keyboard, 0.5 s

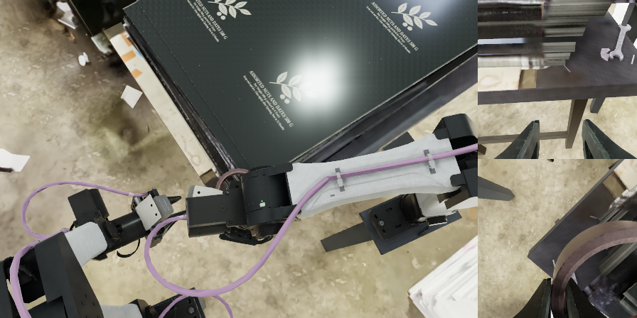R -8 678 111, -18 98 13, 18 -9 98, 9. L -132 769 142, 79 40 46, 51 -1 -86, 30. Camera 814, 0 95 31, 100 0 0

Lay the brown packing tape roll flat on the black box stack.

R> d5 w13 k1 l1 x9 L> x1
